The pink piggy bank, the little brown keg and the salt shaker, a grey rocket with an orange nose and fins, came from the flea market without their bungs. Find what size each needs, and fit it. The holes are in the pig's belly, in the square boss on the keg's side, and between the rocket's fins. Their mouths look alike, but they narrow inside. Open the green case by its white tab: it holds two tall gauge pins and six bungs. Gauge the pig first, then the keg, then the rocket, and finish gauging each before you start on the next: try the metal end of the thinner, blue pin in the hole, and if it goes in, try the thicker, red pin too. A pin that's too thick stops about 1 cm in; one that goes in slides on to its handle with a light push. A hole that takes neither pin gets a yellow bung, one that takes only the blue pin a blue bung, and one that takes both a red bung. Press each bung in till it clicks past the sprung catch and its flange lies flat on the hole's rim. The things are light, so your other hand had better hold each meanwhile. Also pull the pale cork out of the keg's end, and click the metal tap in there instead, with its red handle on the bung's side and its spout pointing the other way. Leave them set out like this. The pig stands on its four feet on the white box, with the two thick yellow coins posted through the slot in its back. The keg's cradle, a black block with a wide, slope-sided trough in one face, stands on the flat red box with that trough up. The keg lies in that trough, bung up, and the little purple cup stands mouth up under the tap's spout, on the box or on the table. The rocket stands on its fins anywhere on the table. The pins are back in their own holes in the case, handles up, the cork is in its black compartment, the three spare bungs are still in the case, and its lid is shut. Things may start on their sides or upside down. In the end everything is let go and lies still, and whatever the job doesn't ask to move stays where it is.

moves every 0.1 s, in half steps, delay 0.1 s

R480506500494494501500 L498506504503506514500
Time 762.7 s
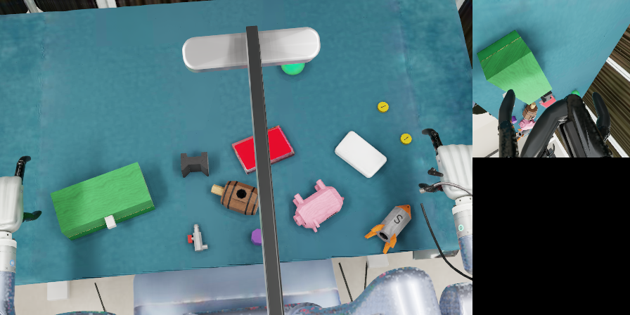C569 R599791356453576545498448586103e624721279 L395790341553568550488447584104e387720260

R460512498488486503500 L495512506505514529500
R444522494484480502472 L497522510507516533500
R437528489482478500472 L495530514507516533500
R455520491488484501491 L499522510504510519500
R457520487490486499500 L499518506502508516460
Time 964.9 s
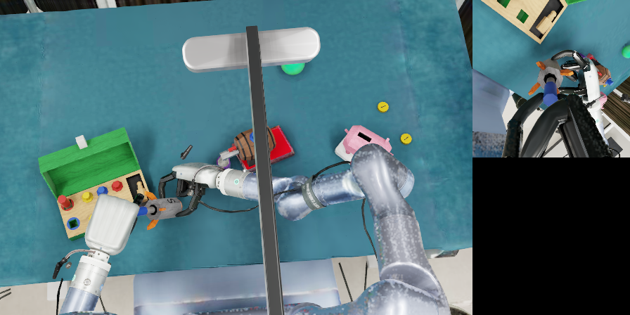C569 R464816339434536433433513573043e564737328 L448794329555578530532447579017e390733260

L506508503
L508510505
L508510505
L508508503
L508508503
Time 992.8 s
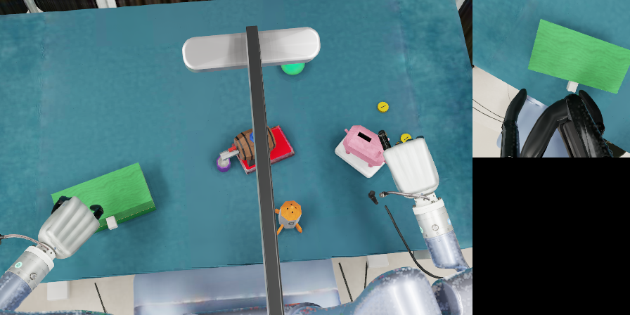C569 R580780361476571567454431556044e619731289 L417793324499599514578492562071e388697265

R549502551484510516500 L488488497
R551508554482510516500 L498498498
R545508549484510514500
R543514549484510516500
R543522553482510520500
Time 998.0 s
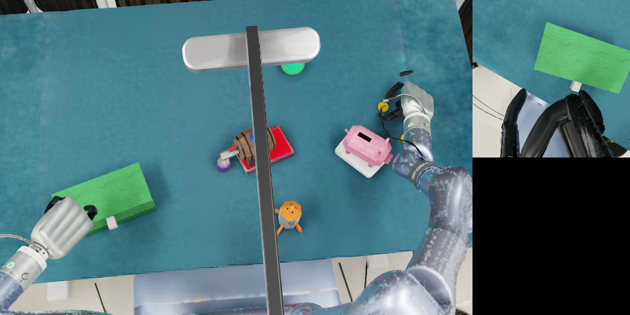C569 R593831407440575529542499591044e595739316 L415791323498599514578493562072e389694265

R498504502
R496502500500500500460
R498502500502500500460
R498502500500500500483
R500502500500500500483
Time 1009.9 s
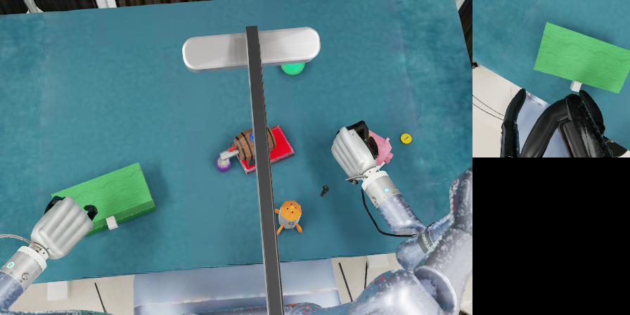C569 R572806376543566561417503555022e603730314 L415791323498599513578493562073e389694265

R500504498
hold
hold
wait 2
R498498500500498500518
R498496500500500500518
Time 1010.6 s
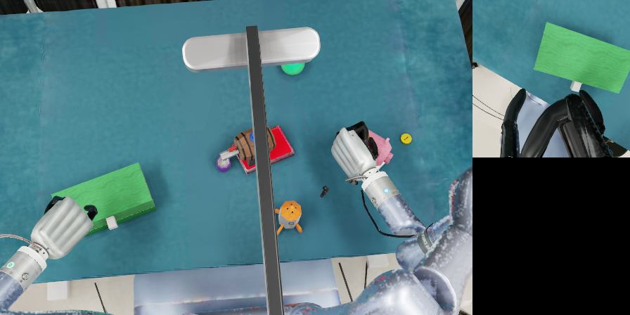C569 R572807376543566561417503555022e603730314 L415791323498599513578493562073e389694265

R498492498500500500513
R496490498500500500505
R496482496502500498505
R493478491
R493476489
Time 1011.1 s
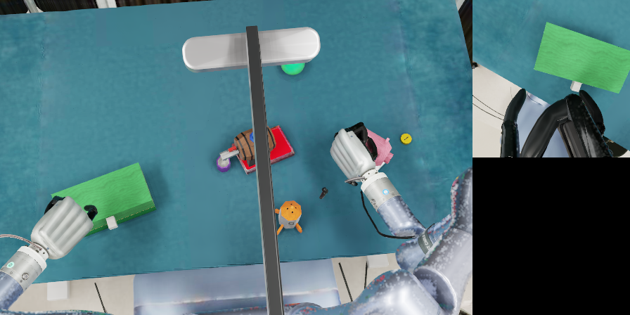C569 R571805375543566562416503555028e604729314 L415791323498599513578493562073e389694265

R493474489
R497480488497510514500
R500488484491520527500
R507488473491524531500
R512484465493524531500
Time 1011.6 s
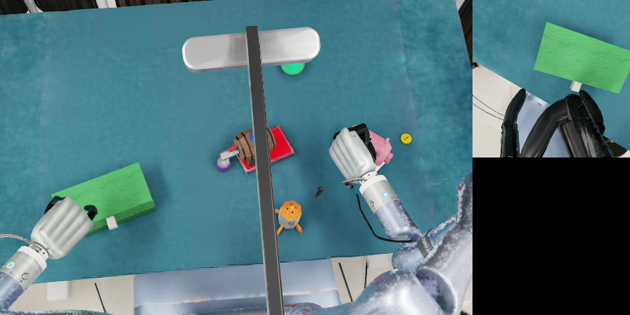C569 R570800370539573555422495562028e606726312 L415791323498599513578493562073e389694265

R526482464493524531510
R534480467493524531510
R543478476493522529506
R548478485493522529500
R557482496493522529500
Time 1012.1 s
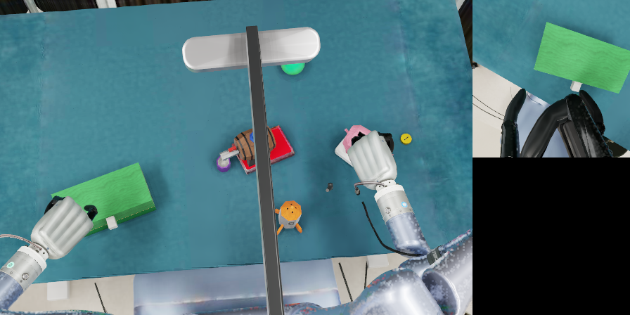C569 R577796362526587542440480577034e612724306 L415791323498599513578493562073e389694265

R560486504493522529500
R563494515493522527500
R562500521493522527500
R558510526491522527500
R553514530491522527500
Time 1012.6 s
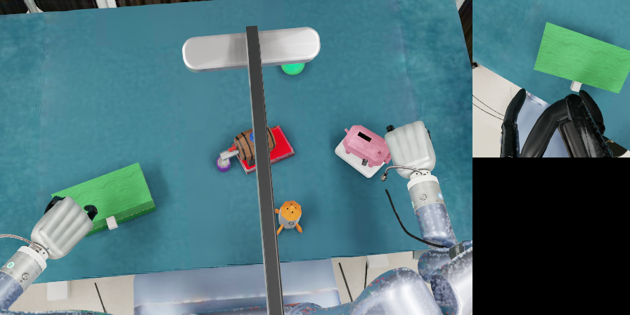C569 R591795365506594532464472589034e616715301 L415791323498599513578493562073e389694265

R545522535493522529500
R540526536493522529500
R530534535491520529500
R525538535491520529500
R517544534493520531500
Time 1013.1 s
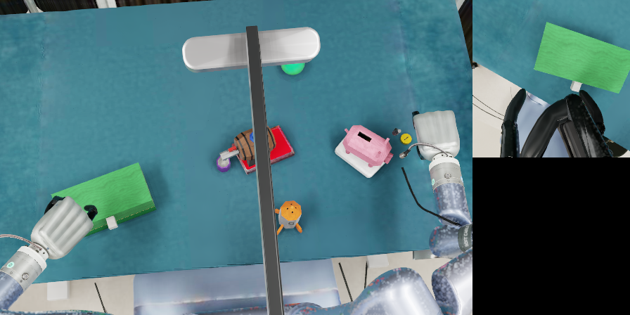C569 R601802373485595526490472596034e616714301 L415791323498599513578493562073e389694265

R515546534493522531500
R509548529491522531500
R505546529491520531500
R501546524491520531500
R500542520493518529500
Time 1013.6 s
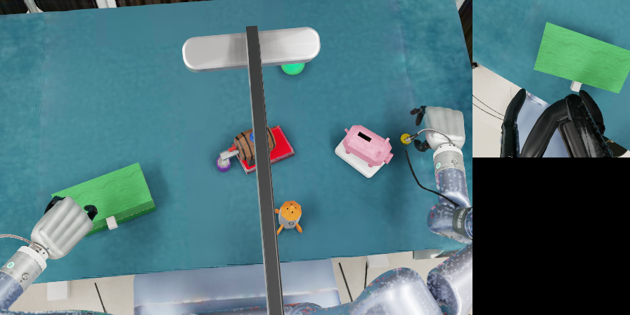C569 R604813381462589525517480597034e614721303 L415791323498599513578493562073e389694265

R499526512496512518500
R499522508494512515500
R499522510494512519500
R497522508496510518500
R497516506497508512500
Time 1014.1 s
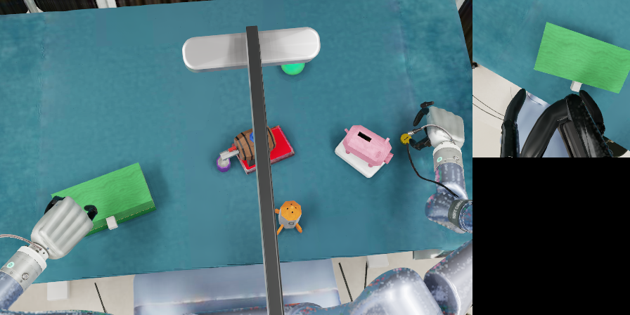C569 R604820384449582526531489594034e613725304 L415791323498599513578493562073e389694265

R500514502497508512500
R500512504497510514500
R498514502496510516500
R498514504496510516500
R500512502497506512500
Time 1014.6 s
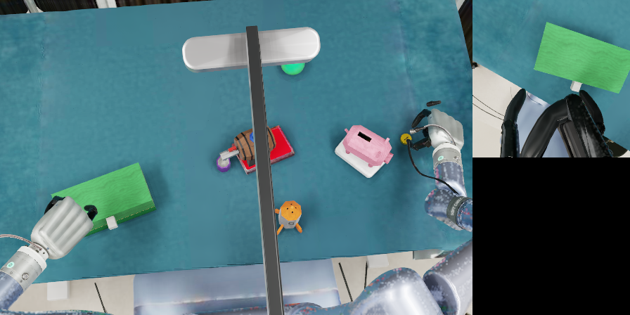C569 R604824385442576528540497592034e612728304 L415791323498599513578493562073e389694265

R498506502497504506500
hold
hold
hold
hold
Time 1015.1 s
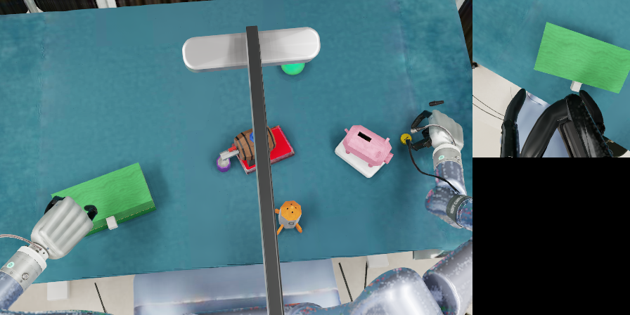C569 R604825385440575528542499591034e612729304 L415791323498599513578493562073e389694265

R498506500
R500512500
R498514500
R498514500502498500500
R498514500
R500514498
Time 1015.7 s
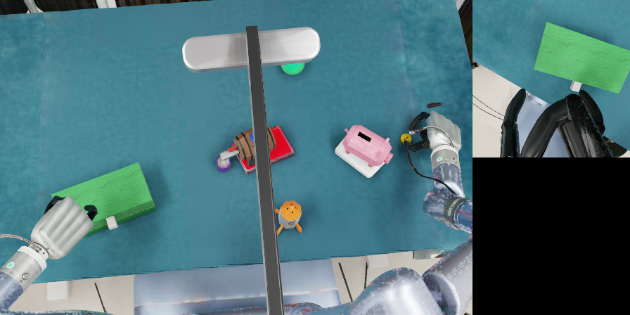C569 R604828385440574529541499591034e611732304 L415791323498599513578493562073e389694265

R500510500
R500508500
R500508500500500502496
R500508500
R500508500
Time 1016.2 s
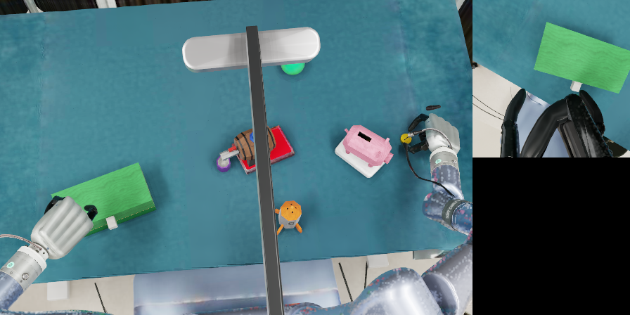C569 R604830385439574529541499591034e611734303 L415791323498599513578493562073e389694265

R500506500
R500504500
R500504500
R500504500
R500504498
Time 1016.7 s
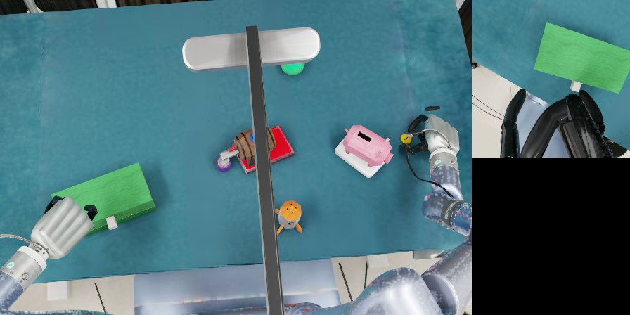C569 R604831385439574528541499591034e610735303 L415791323498599513578493562073e389694265

R500504498
R500504500
R500504500
R500504500
R500500500
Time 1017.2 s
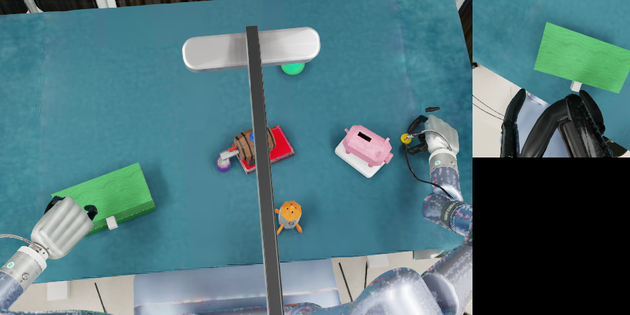C569 R604832385439574529541499591034e610736303 L415791323498599513578493562073e389694265

hold
R500498498
hold
R502500500500500500466
R502500500500500500466
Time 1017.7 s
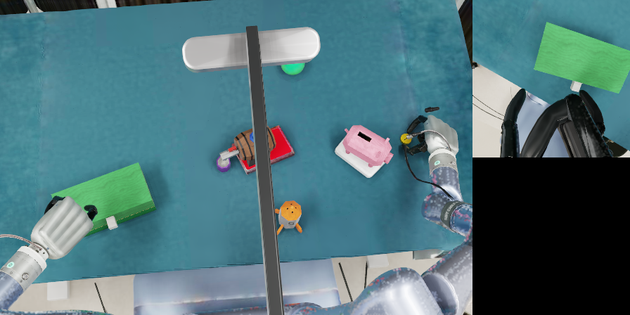C569 R604832385439574528541499591030e610736303 L415791323498599513578493562073e389694265

R502500500500500500480
R500500500500500500480
R500500500500500500480
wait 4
R500486500
R500472500
R502468500505492486490
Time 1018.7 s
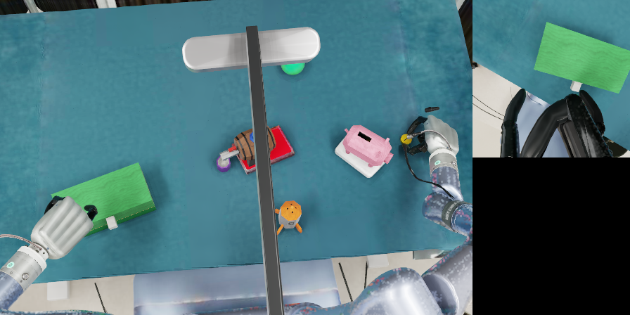C569 R604830385439574528541499591025e611735303 L415791323498599513578493562073e389694265

R500472496509482473490
R493474485509478469490
R494470481509478469490
R491464473509480471490
R489460469509480469490
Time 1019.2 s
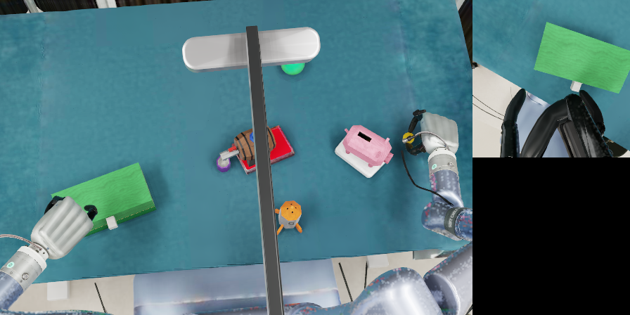C569 R602823382454585525523485596025e613729302 L415791323498599513578493562074e389694265

R486458464509478469490
R484454462511478471490
R482452462511478471490
R480452462509480469490
R477452465509480469490
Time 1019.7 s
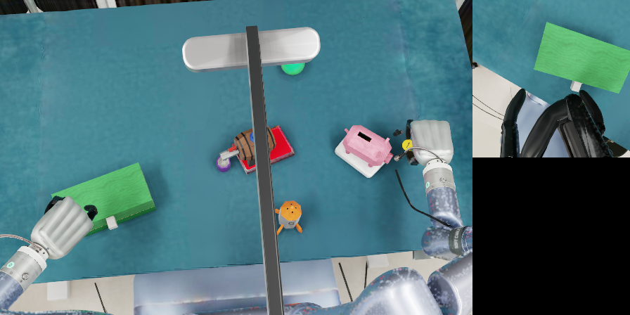C569 R598812372475593525497473596025e616723299 L415791323498599513578493562074e389694265

R475452469509478471490
R472454475509478471490
R470456481509480469490
R465462488509480469490
R464464494509478471490
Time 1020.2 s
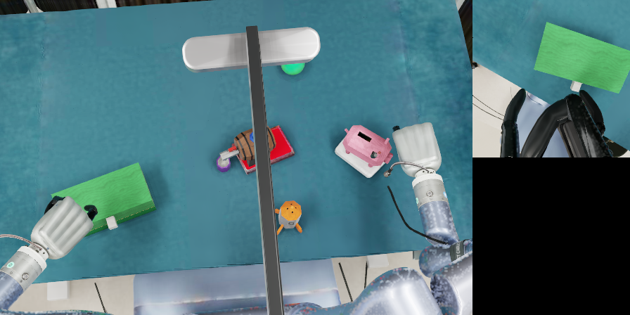C569 R591800366498595530470470591025e617718299 L415791323498599513578493562074e389694265

R464470502507478471490
R465474508507478471490
R462482514507478471490
R466488519509478469490
R463496522507478471490
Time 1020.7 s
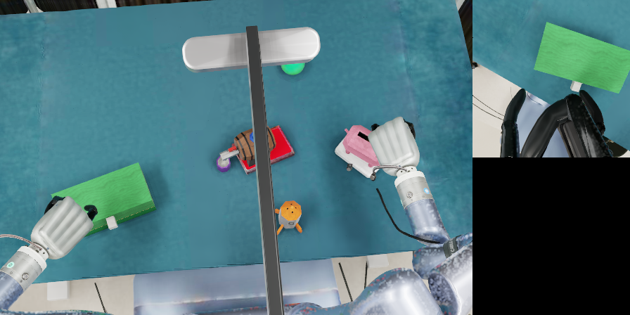C569 R582794367518590539445476580025e614716304 L415791323498599513578493562074e389694265

R465502525507478471490
R469510523507478469490
R472516521507478469490
R476520520507476471490
R480522516505478472490
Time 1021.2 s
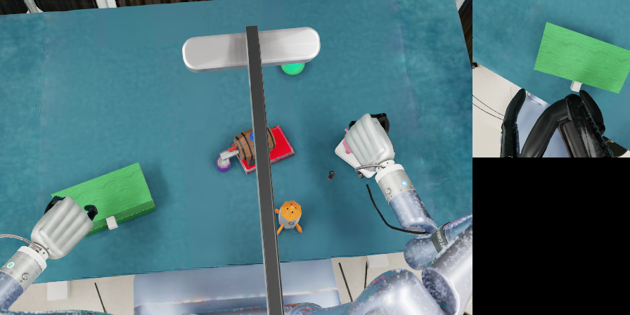C569 R575795374534579551426490566025e609718310 L415791323498599513578493562074e389694265

R489516509504486480490
R492514503504488484490
R496516502504488482490
R496518502504488484490
R496514502501490486490
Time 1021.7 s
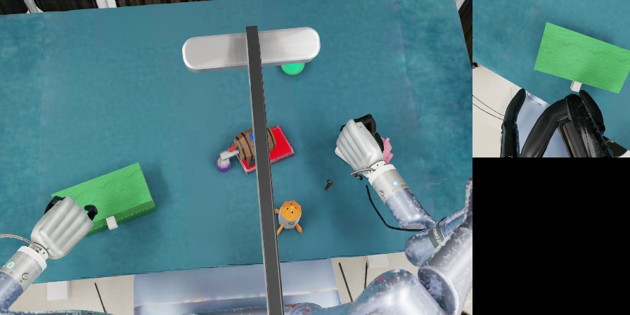C569 R573799376540570558417501556025e606721313 L415791323498599513578493562074e389694265

R498514500501494492490
R498516500
R500516498
R498508500
hold
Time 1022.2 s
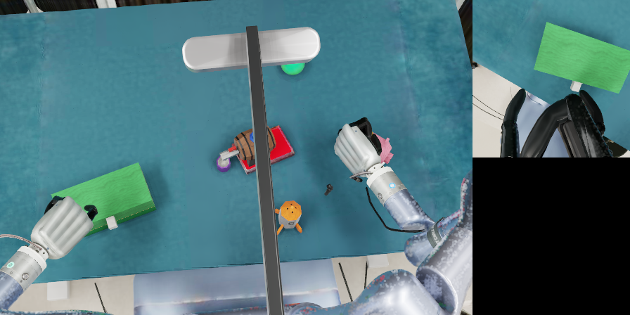C569 R573802376541568560415504553025e605723313 L415791323498599513578493562074e389694265

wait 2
R500508500
R502512500502502500490
R502510498
R502508498
R502504500
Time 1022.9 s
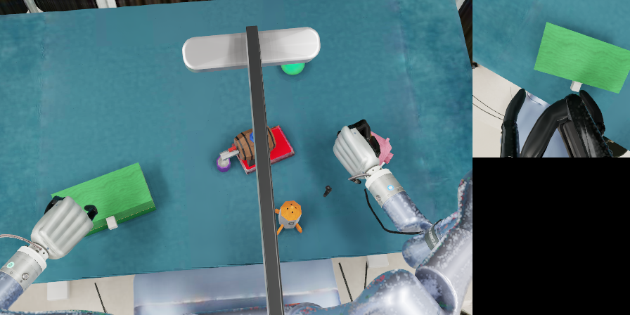C569 R573804376542568561416504553025e605726313 L415791323498599513578493562074e389694265

R502506500
R502506500
R500506500
R500506500
R500506500
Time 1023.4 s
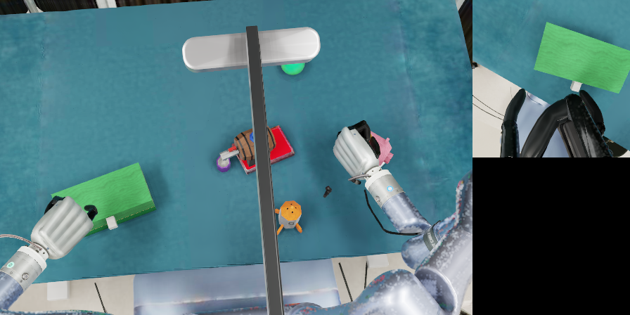C569 R573806376542567561416504554025e605727313 L415791323498599513578493562074e389694265

R500506500
R498506500
R500506500
R500506498
R500506498
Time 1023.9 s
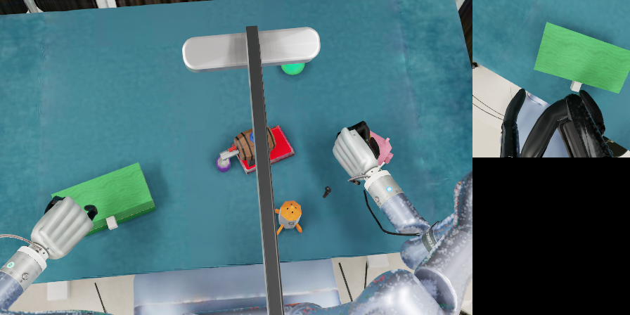C569 R573807376542567561416504554025e604729313 L415791323498599513578493562074e389694265

R498506500
R500506500
R500500500
hold
hold
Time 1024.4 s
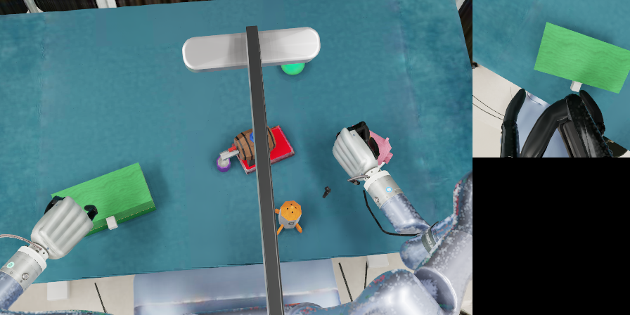C569 R573807376542567561416504554025e604729313 L415791323498599513578493562074e389694265

hold
hold
R500498500502500500516
R500498500502500500516
R500492500500500500514
R498488502500500500505
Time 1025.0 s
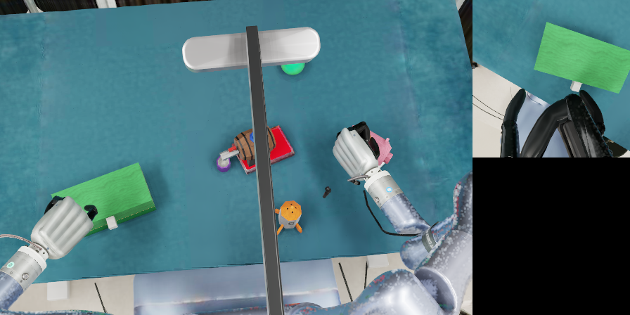C569 R573807376542567561416504554027e605729313 L415791323498599513578493562074e389694265

R500480502
R502474502
R504470502
R502468502
R512462499492510497500
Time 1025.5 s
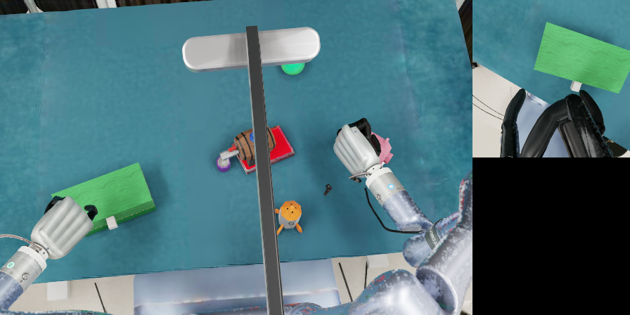C569 R572802376542568561416504554028e605723313 L415791323498599513578493562074e389694265

R523456496483520494500
R540448498485516494540
R555444498490510497540
R564448501500502498528
R560454502508494501514
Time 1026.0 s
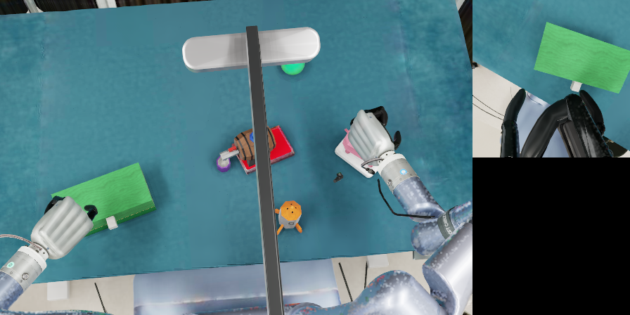C569 R581790375549572549422512561064e607706312 L415791323498599513578493562074e389694265

R550464501516486502508
R542468500522480502505
R522482498514486501505
R506496497
hold
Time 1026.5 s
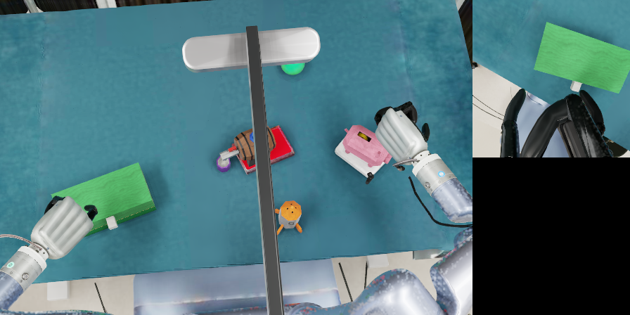C569 R591783376542567561416504554071e612702306 L415791323498599513578493562074e389694265

hold
hold
R505492511495510510500
R508484521492520517500
R509474531492524521496
R509476531488526523500
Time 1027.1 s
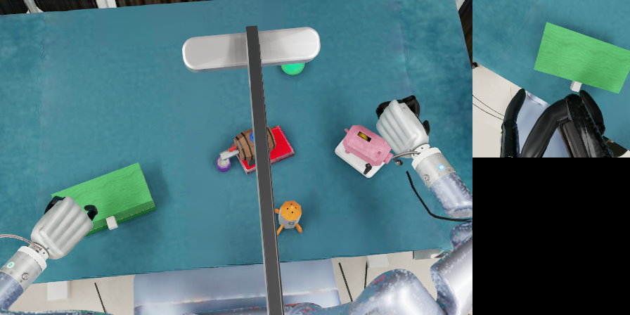C569 R591781378541573555421499561071e611700306 L415791323498599513578493562074e389694265

R511474533488528521500
R509474533488530521500
R507478527488530521500
R507478525488530521500
R504486521488530519500
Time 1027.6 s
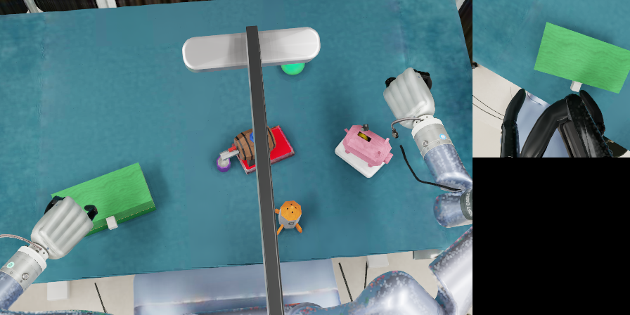C569 R593776386537586535440493580071e606690308 L415791323498599513578493562074e389694265

R502490518490532519500
R497500510490532519500
R495504506490534517500
R490516499490534515500
R485524494490534515500
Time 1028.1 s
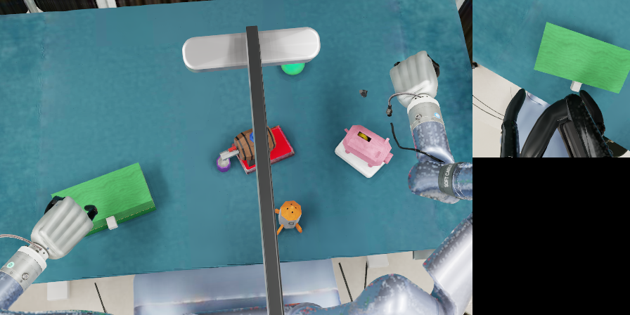C569 R594775389530594517467493594071e599685311 L415791323498599513578493562074e389694265

R481534488492534515500
R477538488494536515500
R476546481495534512500
R476544481497528510500
R480536484497522508500
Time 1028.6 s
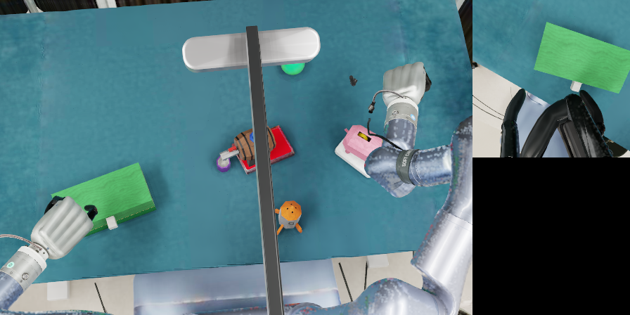C569 R589785385521598503498497600071e590691321 L415791323498599513578493562074e389694265

R485526488499518506500
R487522491500514504500
R489520491500512504500
R490516495502510504500
R492514495500508502500
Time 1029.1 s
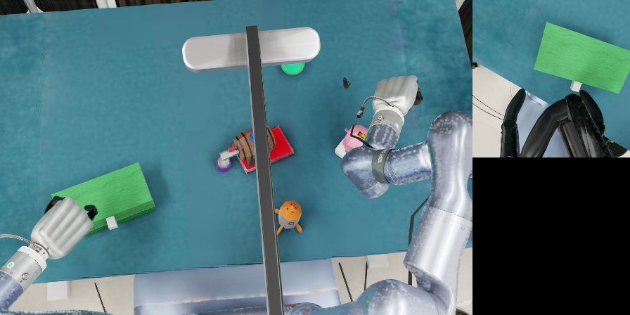C569 R585791382517599500512498599071e585697326 L415791323498599513578493562074e389694265

R492512495500508502500
R492510495500508502500
R493512493500506502500
R494508495500504502500
R498504498
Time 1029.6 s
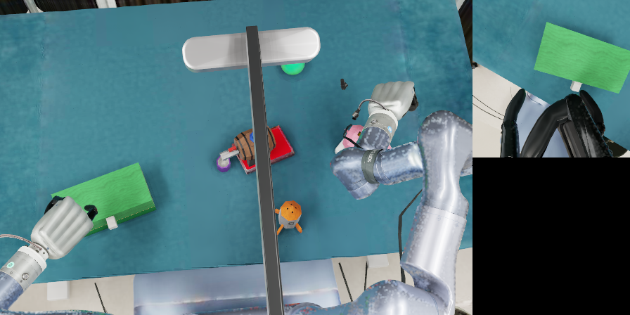C569 R584794381515599499518498598071e582701328 L415791323498599513578493562074e389694265

hold
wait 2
R494512499500514504500
R490522497499528506500
R479532486499530508500
R474536477499530508500
